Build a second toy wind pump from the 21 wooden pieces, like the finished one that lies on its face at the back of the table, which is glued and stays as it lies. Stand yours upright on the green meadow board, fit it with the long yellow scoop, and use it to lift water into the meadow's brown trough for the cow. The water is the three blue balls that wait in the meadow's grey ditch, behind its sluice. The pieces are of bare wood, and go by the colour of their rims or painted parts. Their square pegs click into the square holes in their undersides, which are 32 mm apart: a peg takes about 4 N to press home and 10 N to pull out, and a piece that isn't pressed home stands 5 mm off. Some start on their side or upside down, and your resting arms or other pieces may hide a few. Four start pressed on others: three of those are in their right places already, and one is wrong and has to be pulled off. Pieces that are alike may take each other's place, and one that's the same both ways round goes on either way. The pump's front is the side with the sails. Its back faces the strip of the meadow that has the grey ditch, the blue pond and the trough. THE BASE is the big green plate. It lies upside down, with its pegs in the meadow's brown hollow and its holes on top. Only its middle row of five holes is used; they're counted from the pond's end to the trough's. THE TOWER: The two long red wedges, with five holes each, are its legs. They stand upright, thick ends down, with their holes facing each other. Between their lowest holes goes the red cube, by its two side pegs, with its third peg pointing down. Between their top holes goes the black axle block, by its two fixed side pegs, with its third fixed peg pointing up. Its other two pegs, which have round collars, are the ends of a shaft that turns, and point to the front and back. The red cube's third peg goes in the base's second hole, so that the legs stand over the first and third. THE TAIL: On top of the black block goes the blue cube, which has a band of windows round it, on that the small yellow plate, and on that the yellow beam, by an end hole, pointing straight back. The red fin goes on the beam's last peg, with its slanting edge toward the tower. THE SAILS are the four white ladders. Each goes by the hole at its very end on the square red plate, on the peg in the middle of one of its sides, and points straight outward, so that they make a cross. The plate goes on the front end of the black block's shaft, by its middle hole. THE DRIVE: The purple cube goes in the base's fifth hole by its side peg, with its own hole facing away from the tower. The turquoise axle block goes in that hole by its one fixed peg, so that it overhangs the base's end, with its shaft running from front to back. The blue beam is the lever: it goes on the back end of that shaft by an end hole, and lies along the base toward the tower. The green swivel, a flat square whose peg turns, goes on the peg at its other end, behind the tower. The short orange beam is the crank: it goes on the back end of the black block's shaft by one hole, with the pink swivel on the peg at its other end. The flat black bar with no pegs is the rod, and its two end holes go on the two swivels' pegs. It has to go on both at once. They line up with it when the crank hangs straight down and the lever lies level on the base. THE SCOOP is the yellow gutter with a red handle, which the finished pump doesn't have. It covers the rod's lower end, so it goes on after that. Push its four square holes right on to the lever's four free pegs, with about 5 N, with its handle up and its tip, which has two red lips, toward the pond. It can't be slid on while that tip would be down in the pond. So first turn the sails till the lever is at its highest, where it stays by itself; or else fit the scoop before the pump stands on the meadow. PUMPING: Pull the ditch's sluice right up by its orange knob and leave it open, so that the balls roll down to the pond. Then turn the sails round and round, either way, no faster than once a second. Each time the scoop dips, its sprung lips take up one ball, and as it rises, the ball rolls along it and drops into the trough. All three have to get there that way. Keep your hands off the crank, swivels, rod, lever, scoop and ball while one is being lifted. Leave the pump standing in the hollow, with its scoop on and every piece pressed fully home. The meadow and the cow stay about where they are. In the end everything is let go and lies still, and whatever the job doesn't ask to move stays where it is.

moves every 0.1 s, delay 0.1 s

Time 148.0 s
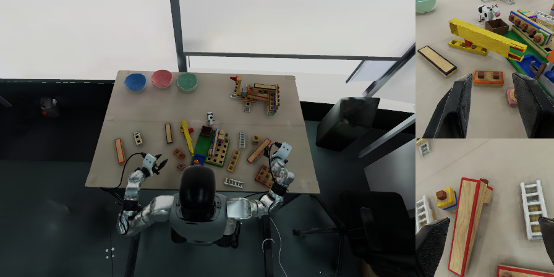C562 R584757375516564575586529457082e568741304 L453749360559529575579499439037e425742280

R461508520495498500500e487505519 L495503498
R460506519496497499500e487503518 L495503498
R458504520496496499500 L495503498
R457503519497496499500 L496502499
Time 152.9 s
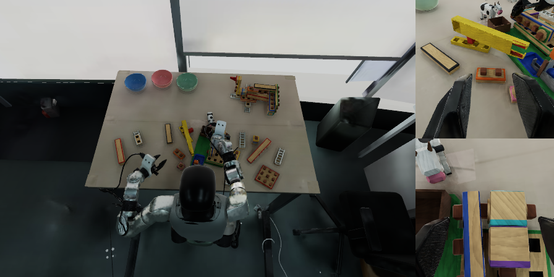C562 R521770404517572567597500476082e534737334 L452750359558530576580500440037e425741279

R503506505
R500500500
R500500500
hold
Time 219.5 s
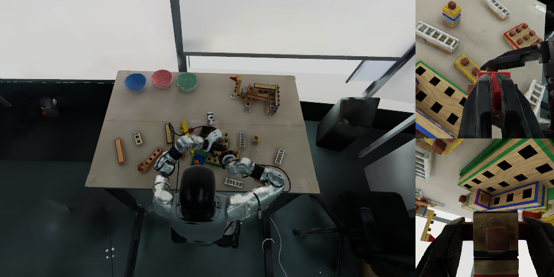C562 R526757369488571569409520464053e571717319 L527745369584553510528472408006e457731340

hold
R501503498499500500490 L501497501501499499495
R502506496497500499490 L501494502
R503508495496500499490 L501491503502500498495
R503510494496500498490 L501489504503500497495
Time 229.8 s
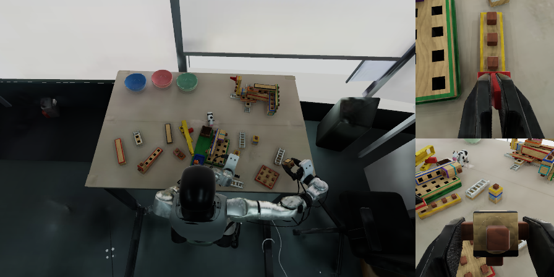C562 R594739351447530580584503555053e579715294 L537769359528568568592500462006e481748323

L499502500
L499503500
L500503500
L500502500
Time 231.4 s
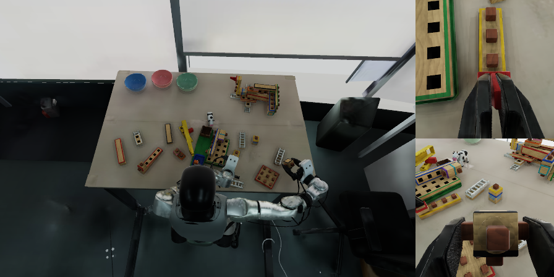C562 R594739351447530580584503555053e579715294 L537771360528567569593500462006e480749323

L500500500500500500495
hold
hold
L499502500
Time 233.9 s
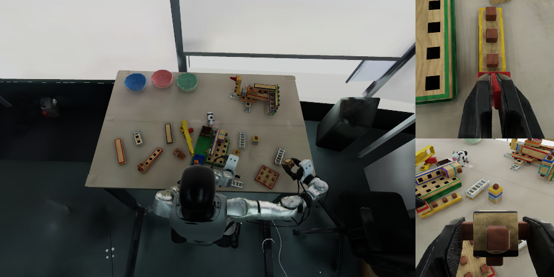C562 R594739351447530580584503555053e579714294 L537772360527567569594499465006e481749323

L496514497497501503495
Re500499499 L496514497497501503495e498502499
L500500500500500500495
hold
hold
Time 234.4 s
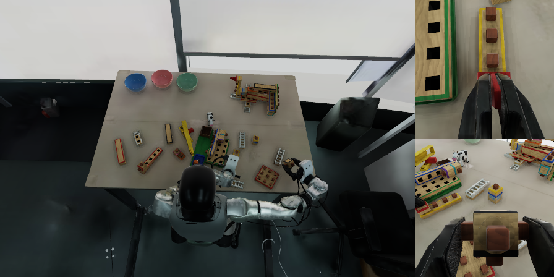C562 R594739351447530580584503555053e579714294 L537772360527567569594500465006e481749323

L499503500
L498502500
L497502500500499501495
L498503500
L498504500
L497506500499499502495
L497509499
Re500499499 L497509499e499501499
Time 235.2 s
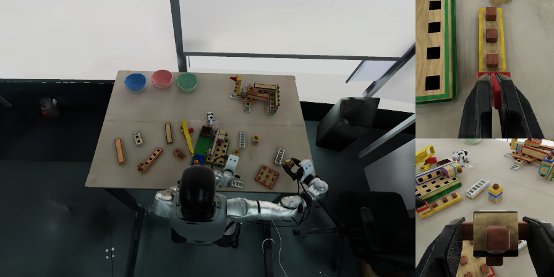C562 R594739351447530580584503555053e579714294 L537772360526567570594499465006e481749323

L497510498498500502495
L496513498497501503495
L495515498497501504495
L494517497496501504495
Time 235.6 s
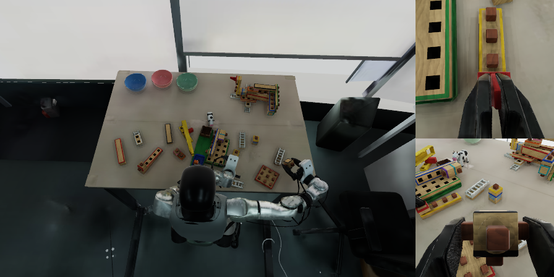C562 R594739351447530580584503555053e579714294 L537772360526567570594499466006e481749323

L500500500500500500495
L500500500
L498502501
L498503500
L498504500
L497505499498500502495
L497505499498500502495
L497506498497501502495
L498506498497501502495
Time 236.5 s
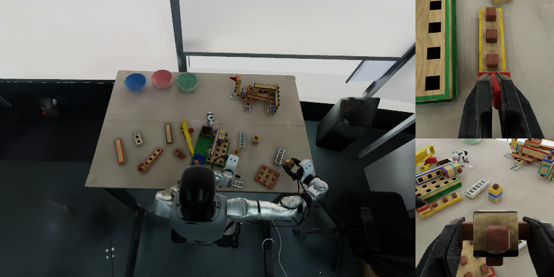C562 R594739351447530580584503555053e579714294 L537772360526567570594499466006e481749323

L498506498498500502495
L498505498
L498505498
L498505498
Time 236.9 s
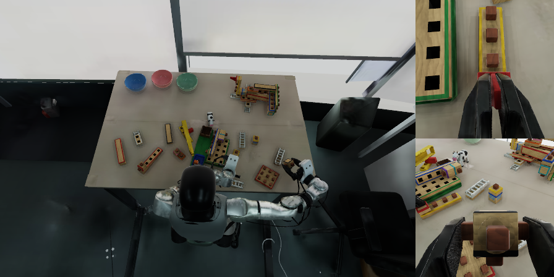C562 R594739351447530580584503555053e579714294 L537772360526567569594499466006e481749323

L498505498
L498505498
L498505498
L497506498
L497507498498500502495
L497508498498501502495
L497509498498501503495
L497510498498500503495
L496511498498500503495
L497510498498501502495
L497510498498501502495
L500500500500500500495
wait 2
L499502500
L499500500
L499498501
L499497501
L500496501
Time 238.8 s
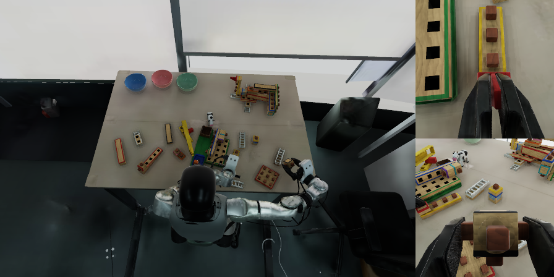C562 R594739351447530580584503555053e579714294 L537772360526568569594499465006e481748323

L500496501501499500514
L500497501501499500508
L500497501
L501497501
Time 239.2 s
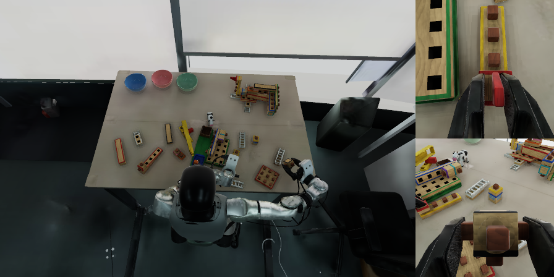C562 R594739351447530580584503555053e579714294 L536772360525568569594500466014e481748323

L502497501
L502497501
L502498499493500501500
L501499496486501504500
L500501494480501506500
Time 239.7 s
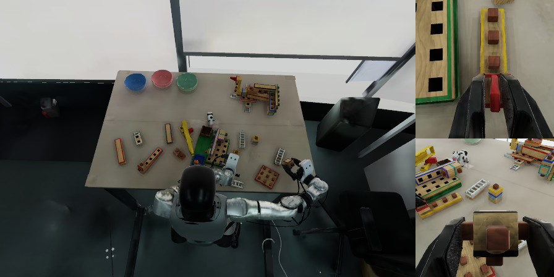C562 R594739351447530580584503555053e579714294 L537771360524572565594500466014e483746324

L498503493479500506500
L498504495485500504500
L498504496492500502500
L499502498
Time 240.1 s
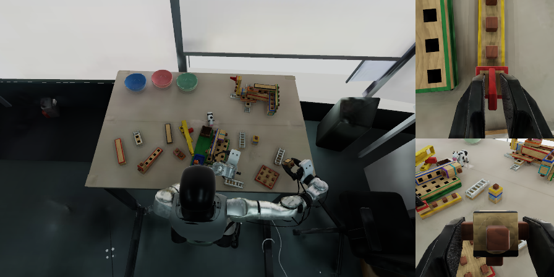C562 R594739351447530580584503555053e579714294 L536771359519584551594499466014e486742326

hold
hold
hold
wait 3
L501501499500500500486
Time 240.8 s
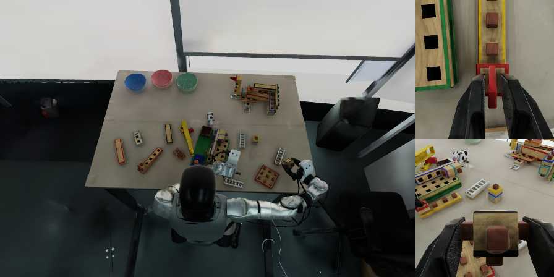C562 R594739351447530580584503555053e579714294 L536771359519584550594499466014e486742326

L500503498500500500486
L500504498500500500495
L500505498501500500495
L499507498500500501495
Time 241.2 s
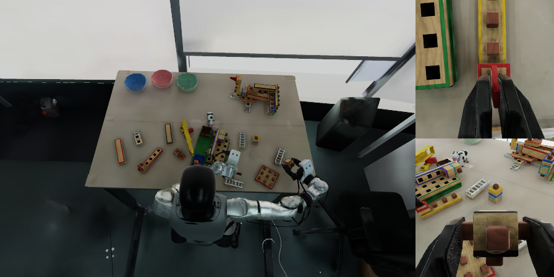C562 R594739351447530580584503555053e579714294 L537772358519584550594499466006e486742326

L499508498
L498510498
L498512498
L497513498498500501495
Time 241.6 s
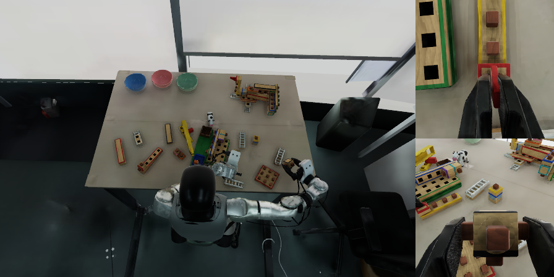C562 R594739351447530580584503555053e579714294 L537772358519584551594500466006e486743326

L500500500500500500495
L500500500
hold
hold
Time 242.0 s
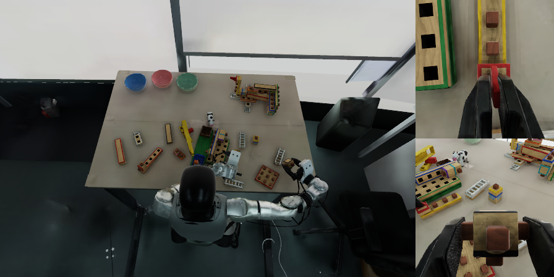C562 R594739351447530580584503555053e579714294 L537772358519584552594500466006e486743326

L499502500500500500514
L499502500500500500508
hold
hold
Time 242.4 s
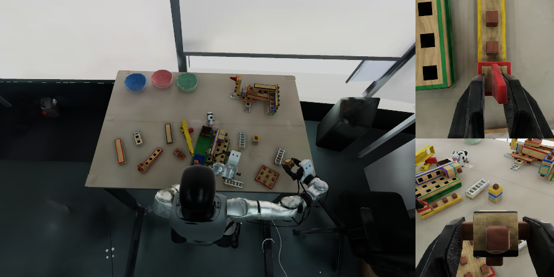C562 R594739351447530580584503555053e579714294 L537772358519584551594500466014e486743326

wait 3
L500501498
L500502498
L500503499
L500504499
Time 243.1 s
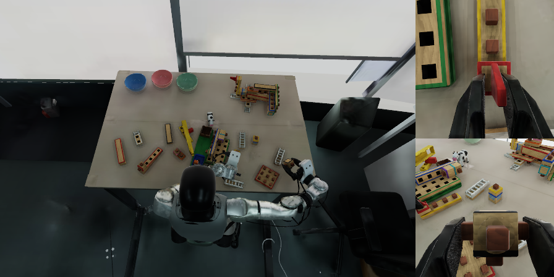C562 R594739351447530580584503555053e579714294 L537773358519584551594499466014e486743325

L499506499499500501500
L498508498
L498509498
L497510498498500502500
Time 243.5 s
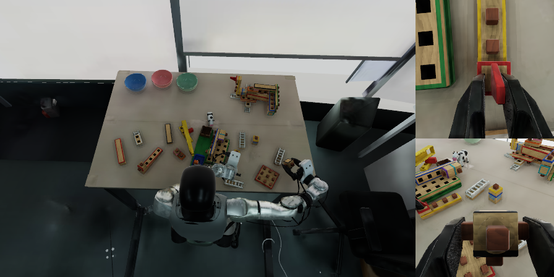C562 R594739351447530580584503555053e579714294 L537774358519583552594499466013e485743325

L497511498498500502500
L496512498497500502500
L500500500500500500500
hold
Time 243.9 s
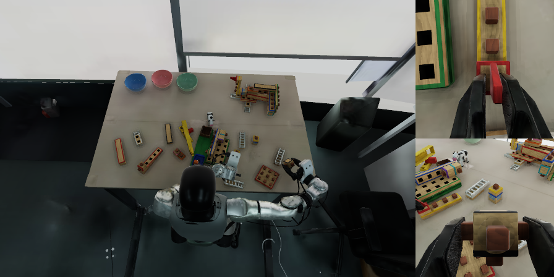C562 R594739351447530580584503555053e579714294 L537774358519583552594500466012e486743325

hold
L499502500
R492499503501498502490 L499488500
R484498507501496504490 L499475501500500500500
R475496511503493506490 L503464502505506497500
R470494514504492507490 L509460500509513493500
R467494515505491508490 L510465501512517492500
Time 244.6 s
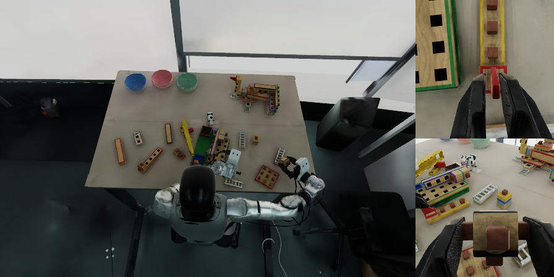C562 R587738354440525576579506561053e579714294 L537765359524580555592500460012e485742327

R466493516505491509490e500509500 L510469502513517492500
R466494516504491509490e500512501 L510473501513518492500
R465495515503491508490 L511474500513519492500
R464495514502490507490 L510476501514519493500
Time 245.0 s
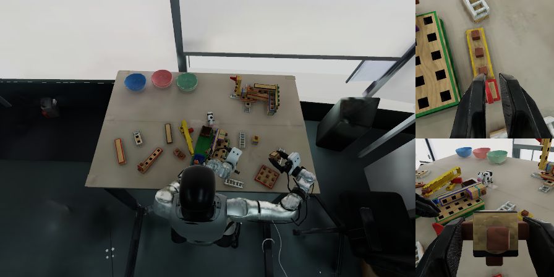C562 R576736360430514570572510569053e579716295 L539756359543569558581499442012e481741330

R463498512501490507490 L509476501514518493500
R463501511498491506490 L507478502515517493540
R462504509497491506490 L506478502515517493540
R461505508495491506490 L503479502516517493538
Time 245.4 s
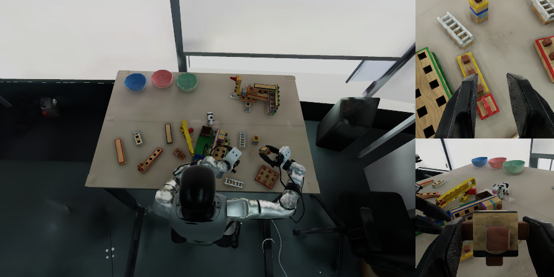C562 R564735365423509563563515576053e578718297 L541750360560556557567503426046e474740334

R461506507495490506490 L501479501517516493519
R461507505493490505490 L496481501518515494507
R462508505492491504490 L493482501519514495500
R461509503491491504490 L486486500521512496500
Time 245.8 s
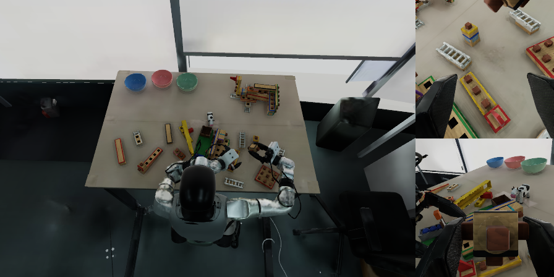C562 R551738369416508554554525581053e577721301 L539746360574542553552515416064e464739336

R461509503491491504490 L483487500522510496500
R461510502491491503490 L476490499523508497500
R461510502490491503490 L472491499524506498500
R462510501490491503490 L468494498525504499500
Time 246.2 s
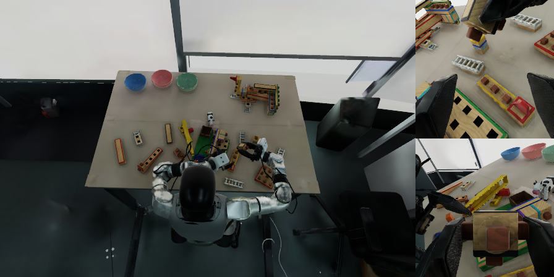C562 R539741371411509544545536582053e576723306 L530747360579529554544535417064e450739334

R463509501490491502490 L468494497525503499500
R474506500494494501490 L479492499518502499500
R476505500495494501490 L483492500517502499500
R476504500495494502490 L483494501516501499500e482501484
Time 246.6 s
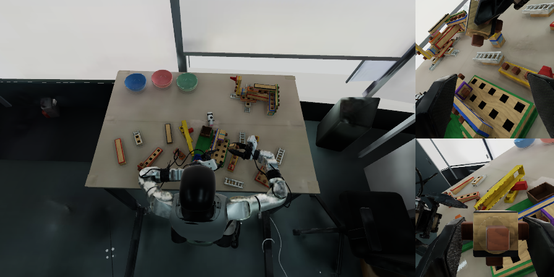C562 R529745371408511537538545581053e574726310 L520748360580518557542552425064e438738328

R475502500495494502490 L479496503516500499500e481500482
R483502500497496501490 L487492502513500499500
R484501500498496501490 L494491507511500499500
R484499501498496502490 L499494509508500499500
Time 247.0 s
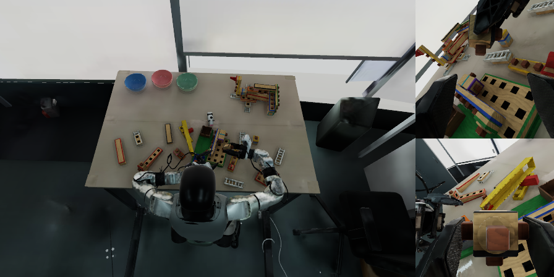C562 R523746372406512532533551579053e572727313 L515749360580510559542561432064e433738324

R485499501498496502490 L500496511507499499500
R487499500499497501490 L501496510506499500500
R487499500499497501490 L500496510505499500500
R486498500499496501490 L499495510505499500500
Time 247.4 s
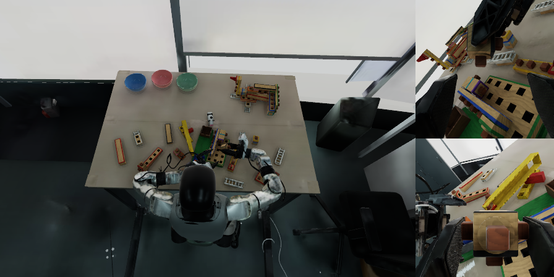C562 R520748372405512530532554578053e570728315 L515750362580508559542564435064e434739325

R485497500499496502490 L500495510506499500500
R489497500500497501490 L500494509505500499500
R492496500 L499494507504500499500
R493495500 L499493505503499499500
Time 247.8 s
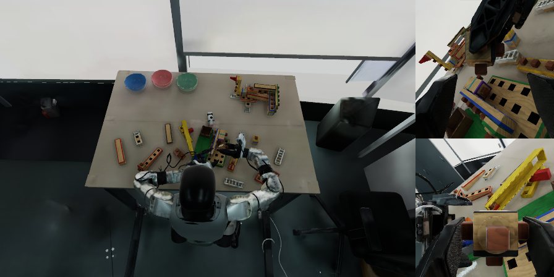C562 R518748372405512528530556577053e569729317 L516750364580507559541565436064e435739325

R493495500 L499493505503499500500
R493495500502498501490 L498493505503499500500
R494495499502498501490 L499492504503499499500
R496496499 L499494503503499499500
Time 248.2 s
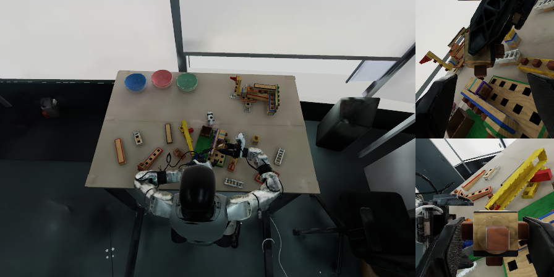C562 R517748372404512527529556578053e569729317 L515750364580506559541566437064e435739325

R497496500 L499495503
R499497501 L500497502
L500498501
hold
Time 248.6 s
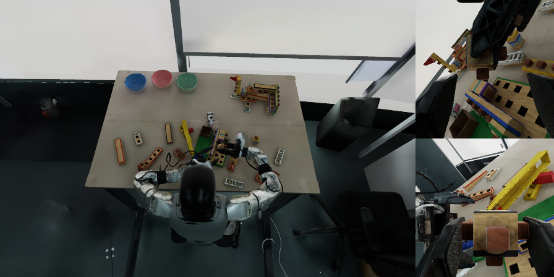C562 R517747372404511526528555578053e569729317 L515749365580504560542567439064e435739326

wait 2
L508499506500500499500
L514497511501500498500
L515498514
L507501510
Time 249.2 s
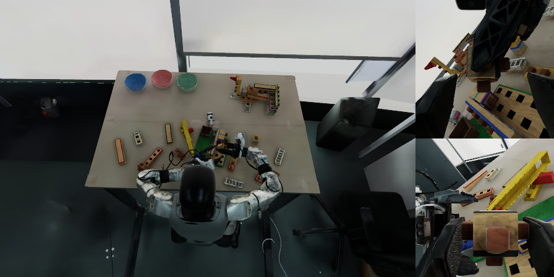C562 R517747372404511526528555579053e569729317 L520747367580502560544567440064e438740327

L506501508
L506502508
L507501508
L505502507499500500500
